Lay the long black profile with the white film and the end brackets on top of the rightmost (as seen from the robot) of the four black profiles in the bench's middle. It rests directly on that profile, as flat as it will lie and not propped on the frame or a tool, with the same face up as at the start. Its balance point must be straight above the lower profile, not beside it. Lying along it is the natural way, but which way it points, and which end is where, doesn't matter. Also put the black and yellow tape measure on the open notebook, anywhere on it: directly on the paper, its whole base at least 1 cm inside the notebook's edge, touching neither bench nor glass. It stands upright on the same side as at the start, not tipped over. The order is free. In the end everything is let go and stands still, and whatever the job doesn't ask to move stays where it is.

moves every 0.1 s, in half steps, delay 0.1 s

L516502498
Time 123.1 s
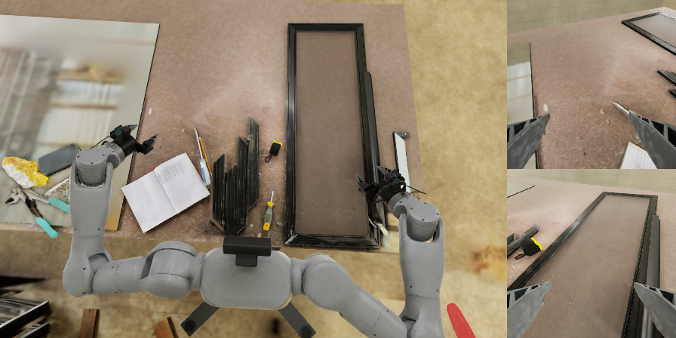C573 R601751325471557576594503534082e607715199 L406751362533559574591502458082e383732239

L535506497498500502500
L570512494494500501500
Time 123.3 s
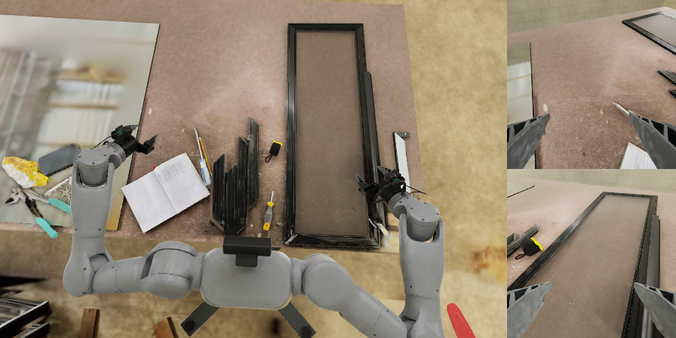C573 R601751325471557576594503534082e607715199 L406751362532559574591503458082e383732239

L592514491494500501500e496490512
L615514488492502503500e493480523
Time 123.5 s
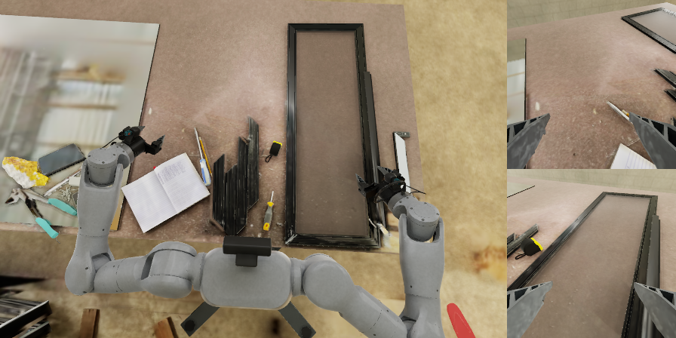C573 R601751325471557576594503534082e607715199 L415752361531561573591502460082e384733240

L624524484487502508500
L633520487487504506500
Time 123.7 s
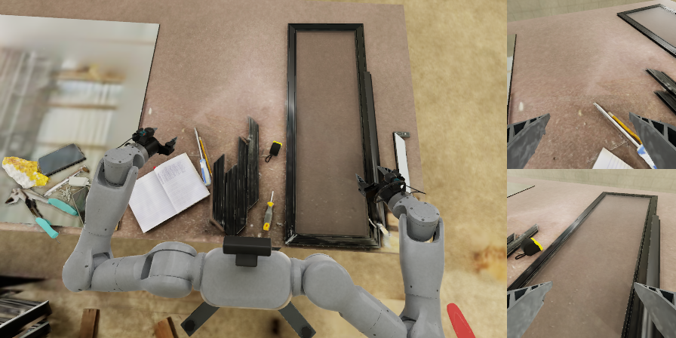C573 R601751325471557576594503534082e607715199 L426755360529564571592501461082e383731243

L633514489487504506500e498472581
L631510489487504506500e515498595
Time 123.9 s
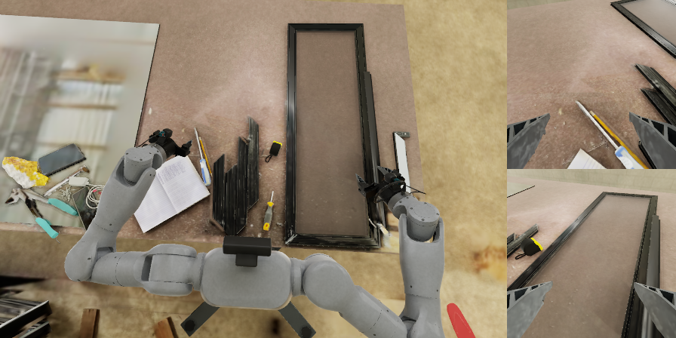C573 R601751325471557576594503534082e607715199 L439758359529569567592500460082e383731250

L627512488488502510500
L641508490489504506500
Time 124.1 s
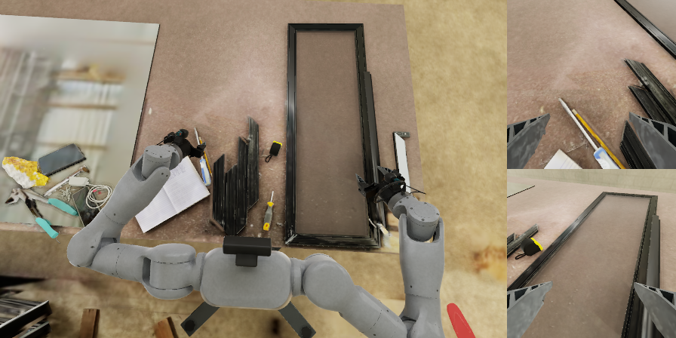C573 R601751325471557576594503534082e607715199 L451760357525574563592501462082e385732260

L645510491487504504500e569526623
L645512491487504504500e575504622
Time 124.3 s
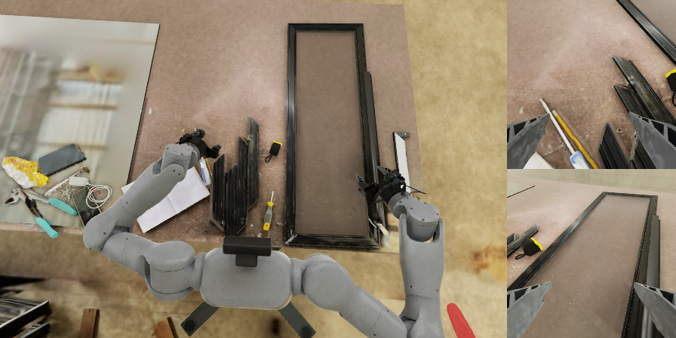C573 R601751325471557576594503534082e607715199 L460762356523577560593502462082e390736268

L634512493487504506500
L632518493487504504500
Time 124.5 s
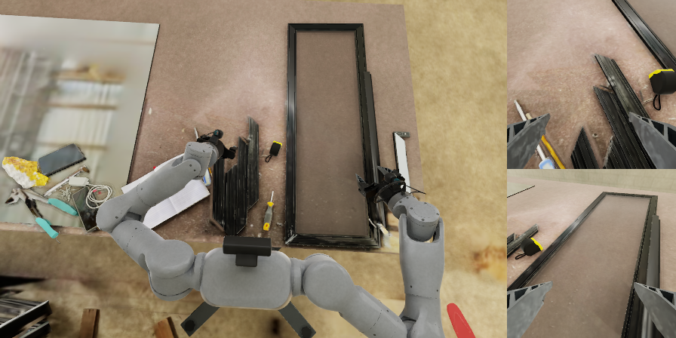C573 R601751325471557576594503534082e607715199 L478764355522581554592501462082e400738284

L634522495487502504500
L632530495485502504500e601470585
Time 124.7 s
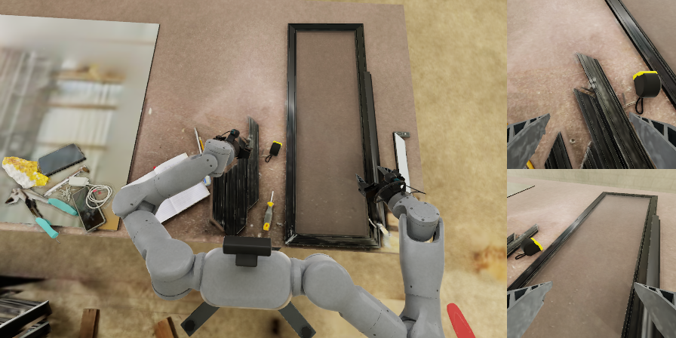C573 R601751325471557576594503534082e607715199 L491767354520584550592500462082e410738293

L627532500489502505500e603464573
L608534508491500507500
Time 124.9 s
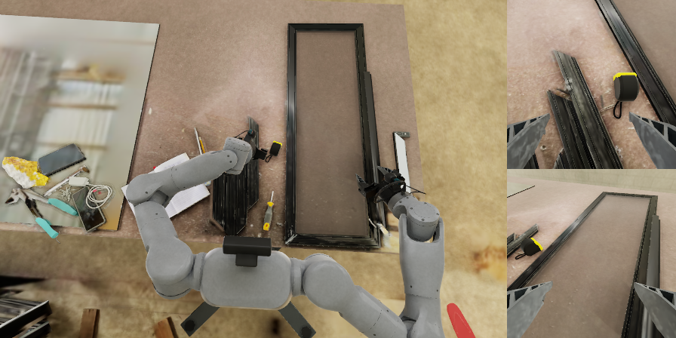C573 R601751325471557576594503534082e607715199 L501770354520587546592499462082e418736300

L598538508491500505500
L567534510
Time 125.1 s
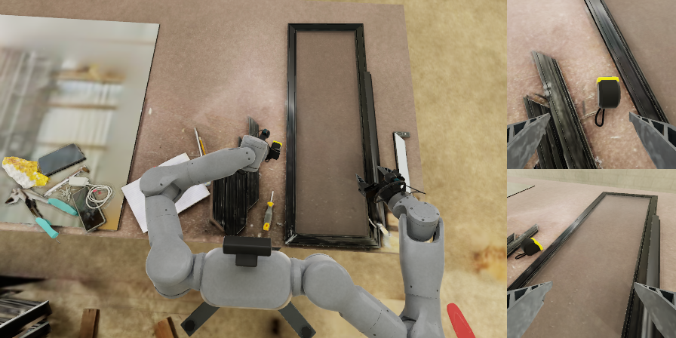C573 R601751325471557576594503534082e607715199 L515774355518589542592500462082e430735306

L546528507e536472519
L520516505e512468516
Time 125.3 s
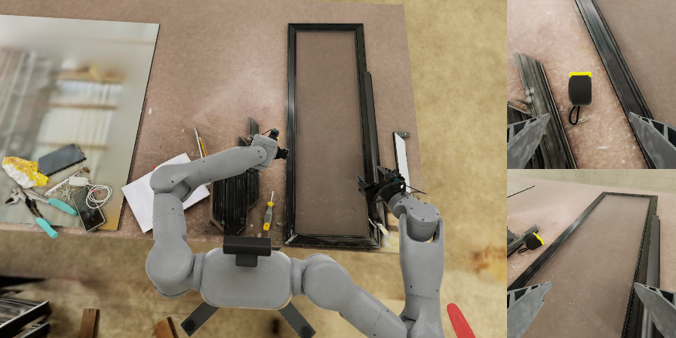C573 R601751325471557576594503534082e607715199 L522778355518589541593499462082e436734308

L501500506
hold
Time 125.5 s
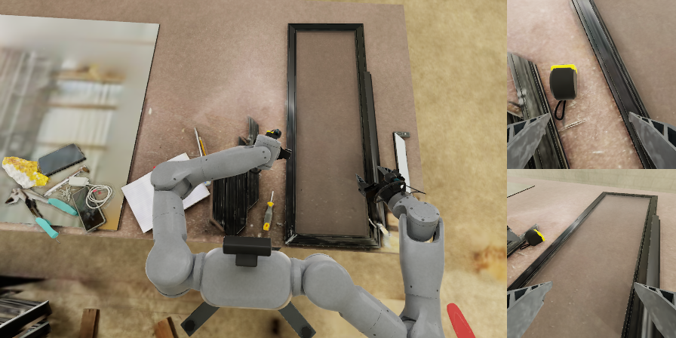C573 R601751325471557576594503534082e607715199 L523779356517589541592500462082e437732309

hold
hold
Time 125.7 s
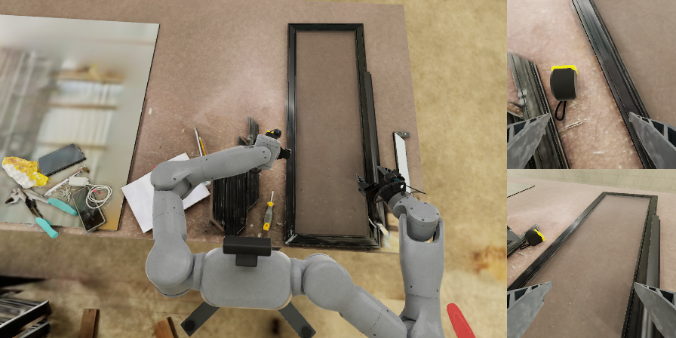C573 R601751325471557576594503534082e607715199 L523779356517589541592500462082e437731309

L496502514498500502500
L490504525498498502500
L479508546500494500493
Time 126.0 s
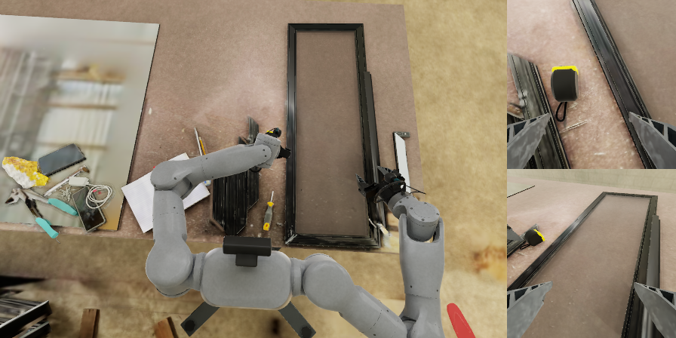C573 R601751325471557576594503534082e607715199 L522779357517590540593500462082e437731309

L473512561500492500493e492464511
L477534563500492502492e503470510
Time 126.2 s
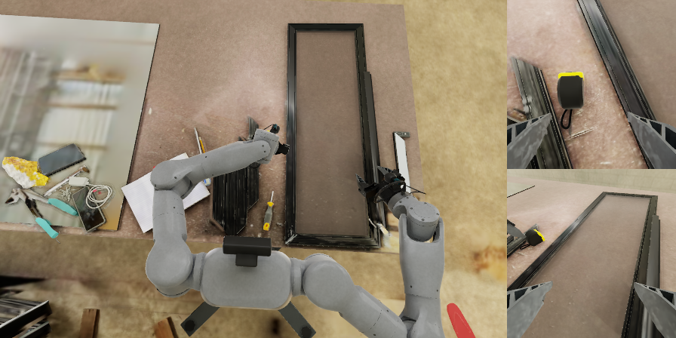C573 R601751325471557576594503534082e607715199 L521780362517590540593499464078e437730310

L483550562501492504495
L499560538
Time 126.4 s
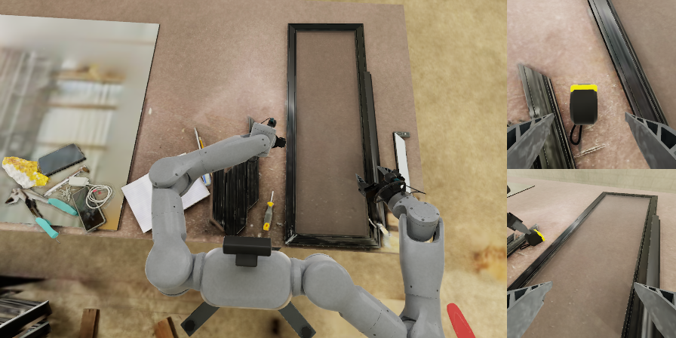C573 R601751325471557576594503534082e607715199 L519784369515590541594500467073e438727311

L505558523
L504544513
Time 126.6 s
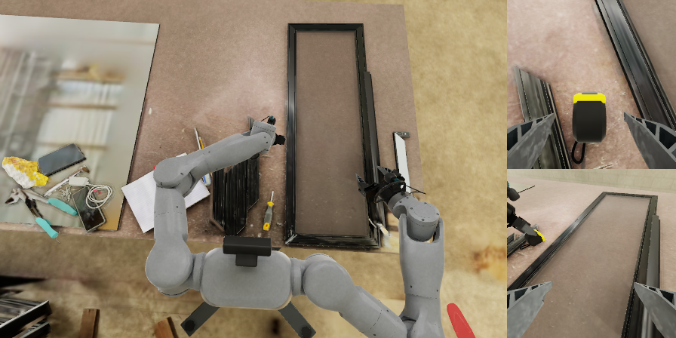C573 R601751325471557576594503534082e607715199 L519789373514590541595500468072e440729311

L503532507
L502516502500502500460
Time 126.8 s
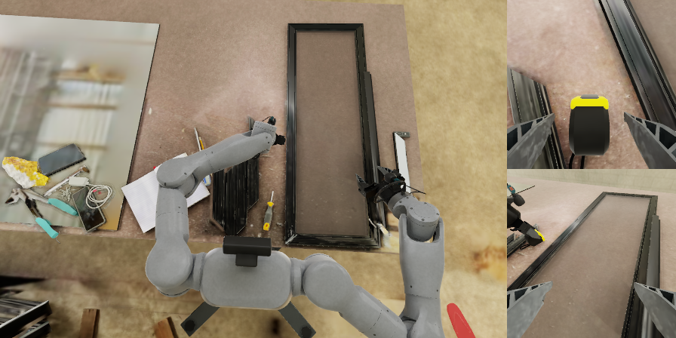C573 R601751325471557576594503534082e607715199 L519793375514590541595500468072e442730310

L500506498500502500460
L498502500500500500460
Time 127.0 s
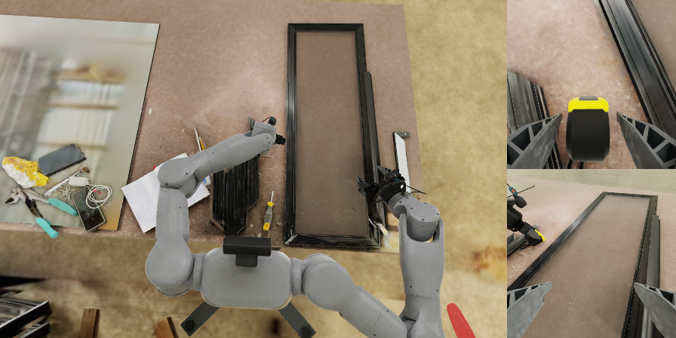C573 R601751325471557576594503534082e607715199 L520794375514590541595500468047e442730310

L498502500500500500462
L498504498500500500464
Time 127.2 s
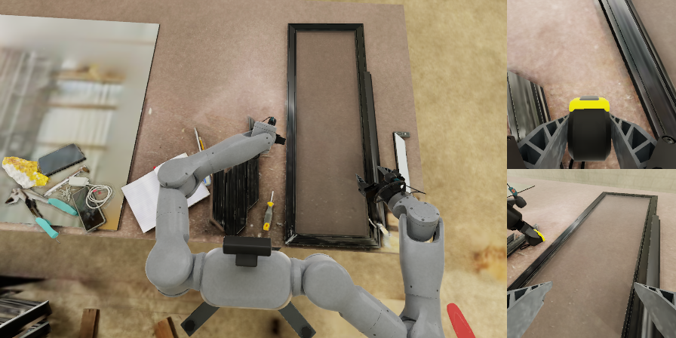C573 R601751325471557576594503534082e607715199 L519794375514590541595500468036e442730310

L500504498500500500464
L500502498498500502464
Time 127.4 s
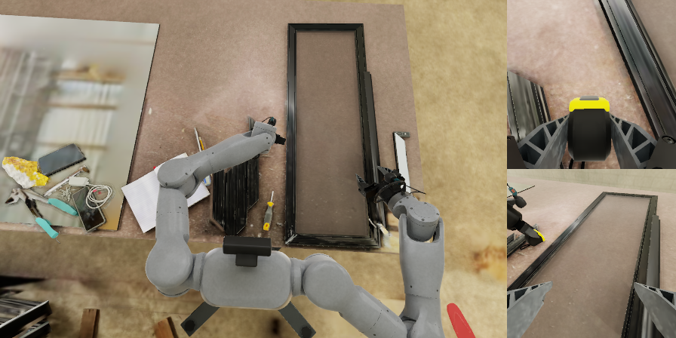C573 R601751325471557576594503534082e607715199 L519794375514590541595500468036e442730310

L500480498
L500458498
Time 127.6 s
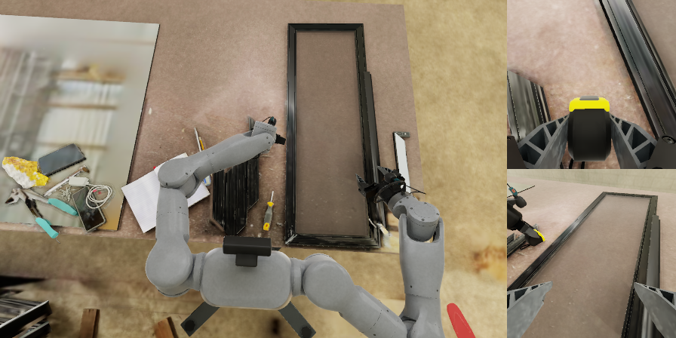C573 R601751325471557576594503534082e607715199 L519794375513590540595500468036e442730310

L501440504
L501438506
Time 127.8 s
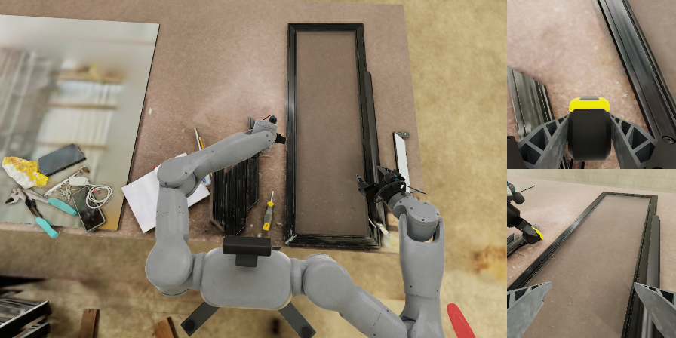C573 R601751325471557576594503534082e607715199 L519790374513591540595500468036e442728311

L499462504
L502484502
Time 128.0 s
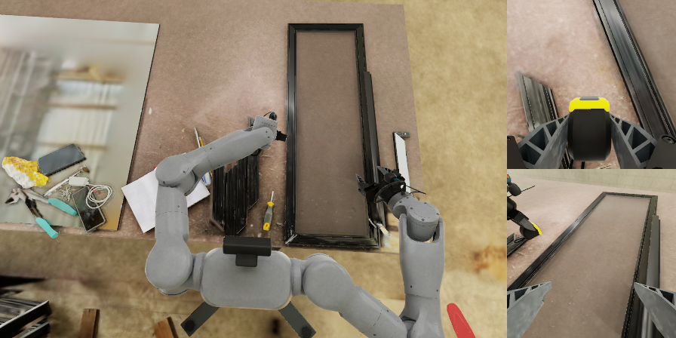C573 R601751325471557576594503534082e607715199 L519785374513591540595500468036e442726311

hold
hold
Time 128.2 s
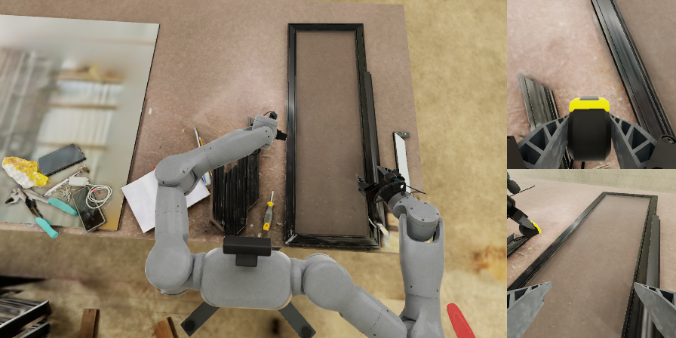C573 R601751325471557576594503534082e607715199 L519784374513591540595500468036e442726312

hold
L483492493
L468488485502498498490
L437484473502494498490
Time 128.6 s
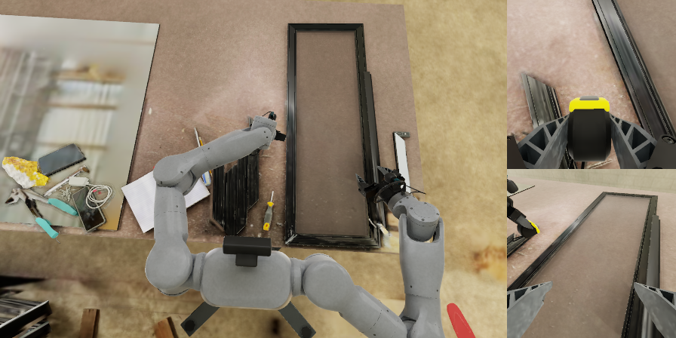C573 R601751325471557576594503534082e607715199 L517783373513590541595500468036e439726311

L417482458500494500490
L396486451500492500490e393480468
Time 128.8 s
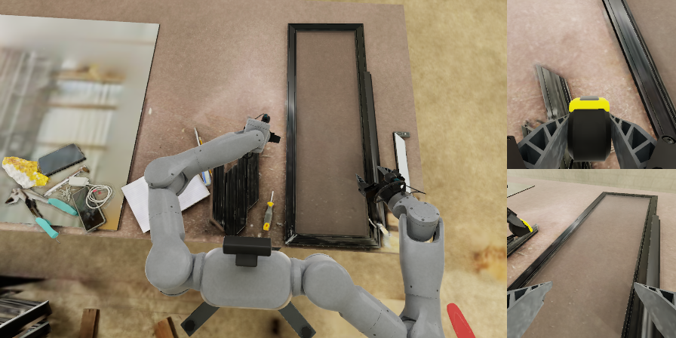C573 R601751325471557576594503534082e607715199 L510781370513590541595500470036e431725309

L385488445500490498490e385476455
L375492443502488500490
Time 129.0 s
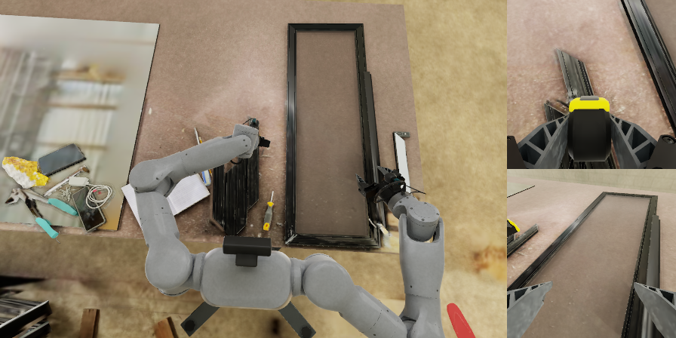C573 R601751325471557576594503534082e607715199 L500780364512590541596499473036e421724306

L377498444502486500490
L379504440500486500490
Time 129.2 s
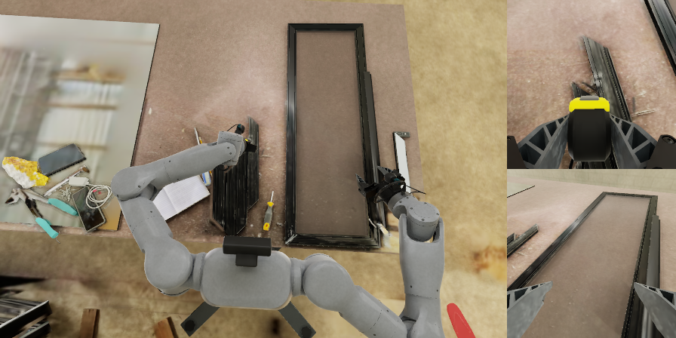C573 R601751325471557576594503534082e607715199 L487779359510590543597500477036e409722299

L377502440500486500490
L378500438500486500490
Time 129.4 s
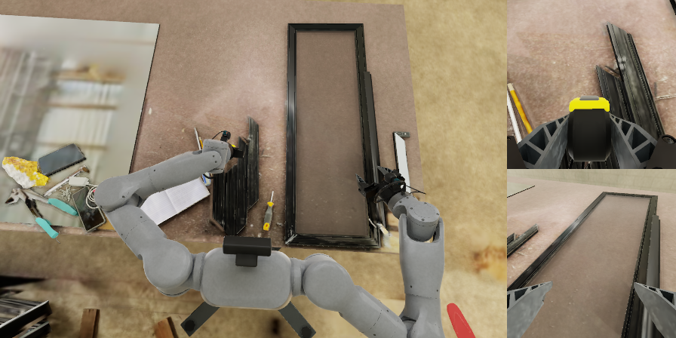C573 R601751325471557576594503534082e607715199 L475779352508590543598500482036e399721291

L377500440500486500490
L377502440500488500490
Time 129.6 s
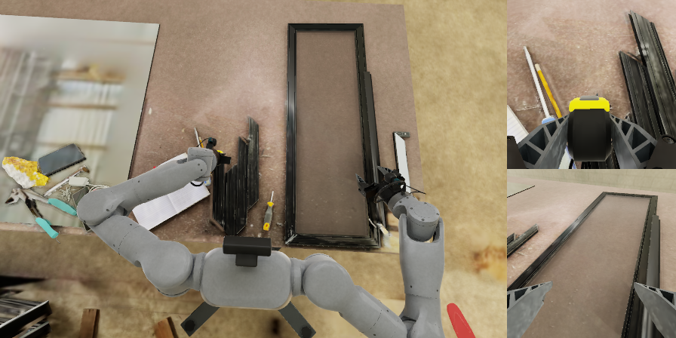C573 R601751325471557576594503534082e607715199 L463779346507590544599499486036e390718280

L375502440500488502490
L375504440500488502490
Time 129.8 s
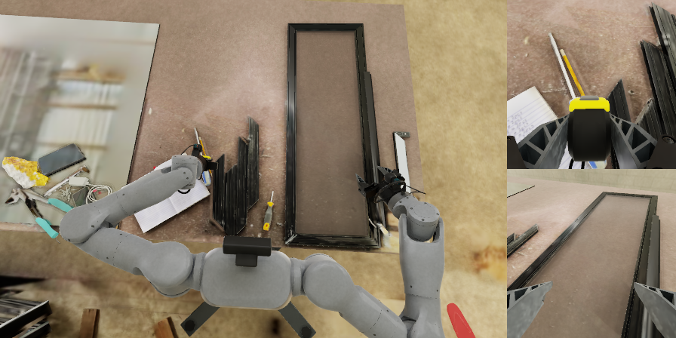C573 R601751325471557576594503534082e607715199 L454779342506590544599499489036e385715271

L375506440502490502490
L389532444500492502490
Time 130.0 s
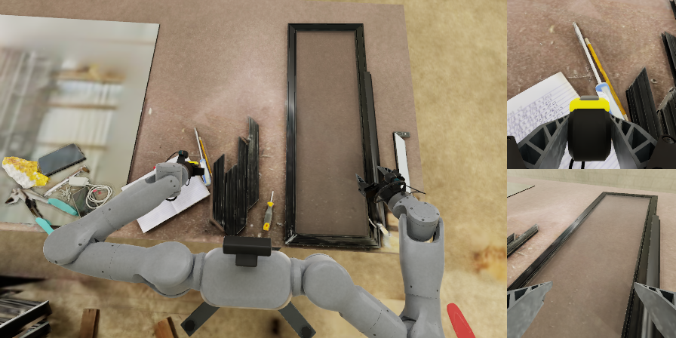C573 R601751325471557576594503534082e607715199 L439779335504589545600499493036e380709254

L406554450498494502490
L446558466
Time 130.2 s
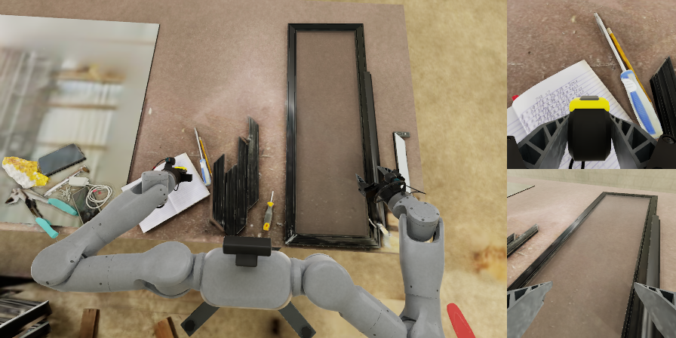C573 R601751325471557576594503534082e607715199 L429782330503589546600499494036e379704243

L472552482
L495538493
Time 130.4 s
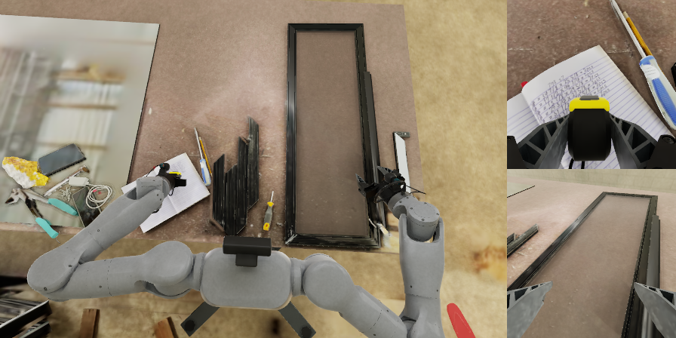C573 R601751325471557576594503534082e607715199 L424788327502589545600500496036e379702239

L499526496
L500512498
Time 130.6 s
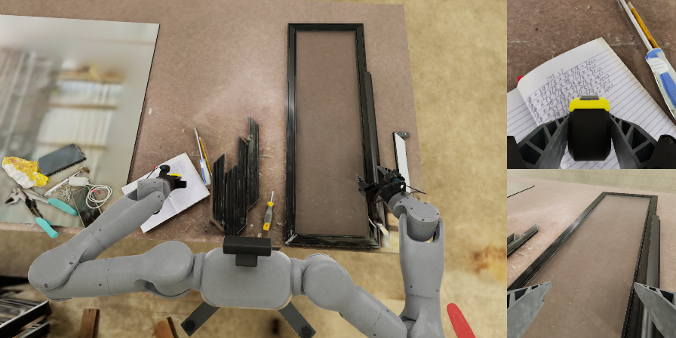C573 R601751325471557576594503534082e607715199 L423791327502589545600500496036e379702240

L501506496
L501504496
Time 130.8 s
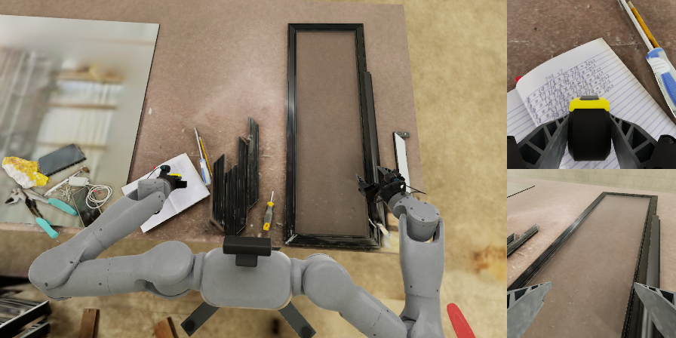C573 R601751325471557576594503534082e607715199 L423791327502589545600500496036e379703240

L501504496
L501504496
L501504496
L500504498
L500504498
R515508496498502500500 L501504496498500500524
R529516492496504499500 L501504496498500500524
R557532486490508499500 L498488498498500500528
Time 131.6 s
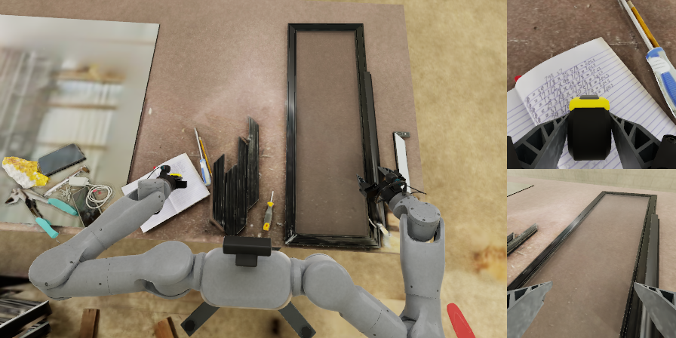C573 R602751325471558576594503534082e607715199 L423792327502589545600500496048e379703240

R574542480486512496500 L498470500500500500511
R592554477480518495500 L497442506502500500513
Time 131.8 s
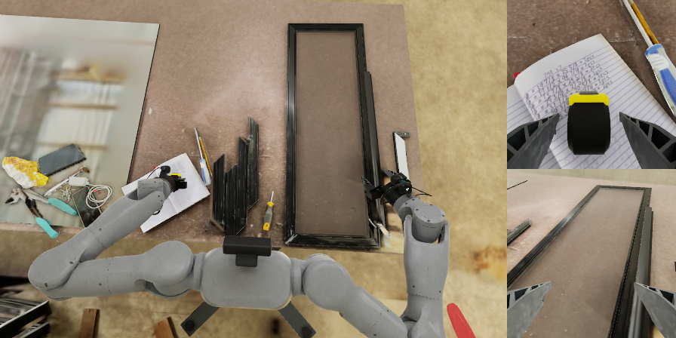C573 R609755323474561575595503530082e607714199 L424790326502590544600499496064e379702240

R600562476474520496500 L499428504502500500509
R604564479473520494500 L497420508504500503511
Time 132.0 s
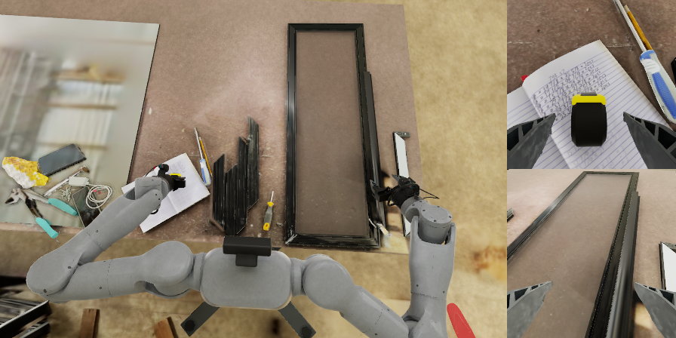C573 R616759321479565573597503525082e607713199 L424787326503590543600499496071e379702238

R604564481473522494500 L497422506504502503508
R603566485473522494500 L499438508
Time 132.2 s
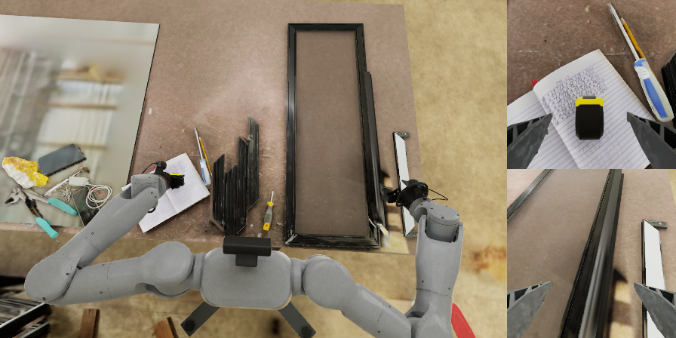C573 R628765318486572568599503517082e609712202 L424779326502590543600499496078e379701236

R603568489475520494500 L497454508
R589562501479516495500 L499476504
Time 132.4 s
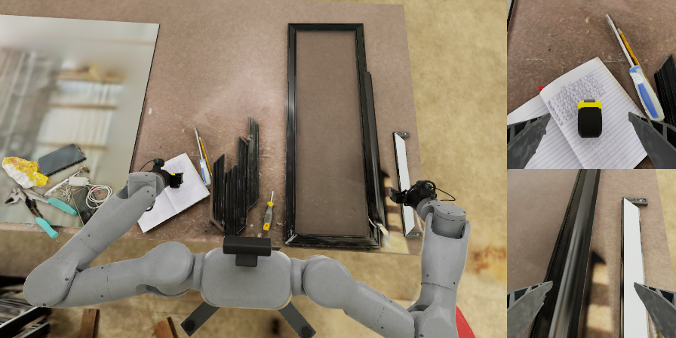C573 R642774316495580560600502506082e612711208 L423772326502590544600500495081e379700234

R578558507482512495500 L497490504e502488500
R551544511488508498500 Le502488500
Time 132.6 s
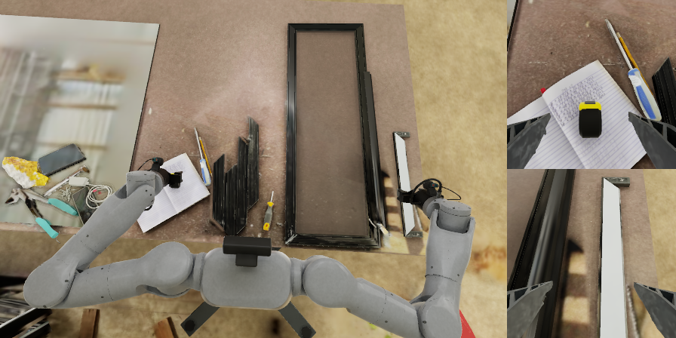C573 R651780316499584554600501500082e615710213 L424770327502590545600500495081e380700233

R533532513492504499500
R514516512
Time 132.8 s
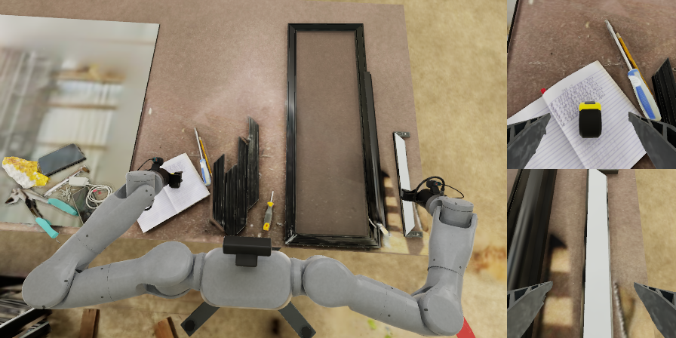C573 R656784316501586551600500497082e616710218 L423770327502590544600500495081e380699233

R503506507
R497500504
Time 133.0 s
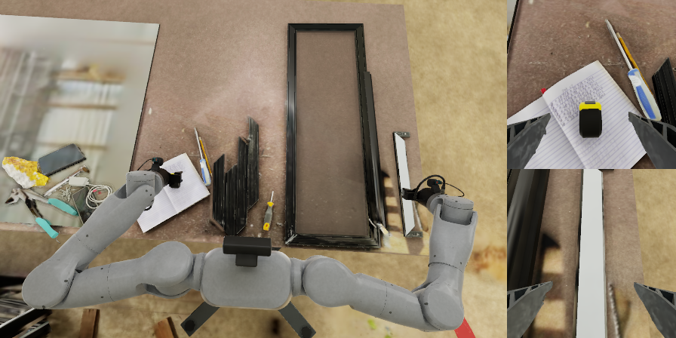C573 R657785317502587550600500496082e617709220 L423770327502590544600500495081e380699233

hold
hold
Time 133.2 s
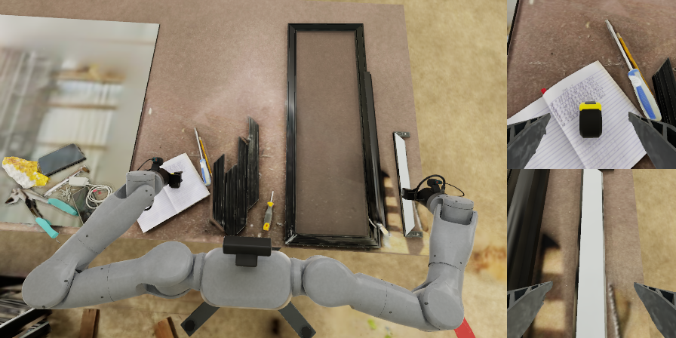C573 R657785317502587550600500497082e617709221 L423769327502589545600500495081e380699233

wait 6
R498512512
R497522524
R496540540500500500490
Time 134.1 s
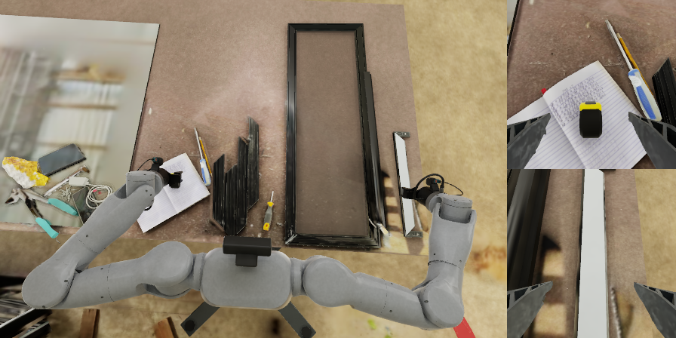C573 R657787319501587550600500497082e617709223 L423769327502589545600500495081e380699233

R497554550500498500490
R498552542498498500491
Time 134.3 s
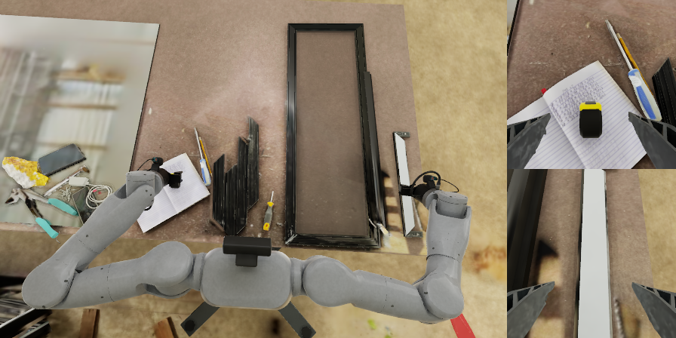C573 R657791323501586551600501496076e618709227 L423769327502589545600500495081e380699233

R500542528496498497495
R502530516
